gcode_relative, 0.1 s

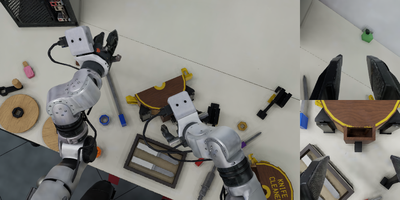R 328 -28 107, 35 38 -86, 73 -69 0, 77. L 423 194 243, 93 13 -33, 29 -84 47, 31. Camera 105 -38 942, 28 11 -95, 37 -93 0

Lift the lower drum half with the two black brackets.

T1 G91 G1 X3.0 Y3.1 Z-7.3 A0.0 B-0.2 C-0.2 S78.7
T2 G91 G1 X0.0 Y0.0 Z0.0 A0.0 B0.0 C0.0 S31.5
